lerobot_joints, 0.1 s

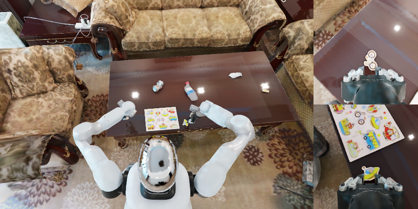R joints 30 48 -99 68 56 -14 -40, 540 -239 554, 9 32 -94, 96 -29 0, 29. L joints -10 -51 62 -76 -148 -5 -69, 568 282 554, 21 23 -95, 74 -67 0, 30. Camera -92 -2 1929, 50 2 -87, 2 -100 -1
{"right_j1.pos": 30.4, "right_j2.pos": 48.3, "right_j3.pos": -98.5, "right_j4.pos": 68.5, "right_j5.pos": 55.6, "right_j6.pos": -14.1, "right_j7.pos": -39.9, "right_grip.pos": 29, "left_j1.pos": -10.1, "left_j2.pos": -50.7, "left_j3.pos": 61.7, "left_j4.pos": -76.1, "left_j5.pos": -147.7, "left_j6.pos": -5.3, "left_j7.pos": -69.5, "left_grip.pos": 29}

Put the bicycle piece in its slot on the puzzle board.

{"right_j1.pos": 30.5, "right_j2.pos": 51.9, "right_j3.pos": -100.7, "right_j4.pos": 62.3, "right_j5.pos": 49.6, "right_j6.pos": -4.6, "right_j7.pos": -46.9, "right_grip.pos": 30, "left_j1.pos": -10.1, "left_j2.pos": -50.7, "left_j3.pos": 61.7, "left_j4.pos": -76.1, "left_j5.pos": -147.7, "left_j6.pos": -5.3, "left_j7.pos": -69.5, "left_grip.pos": 30}
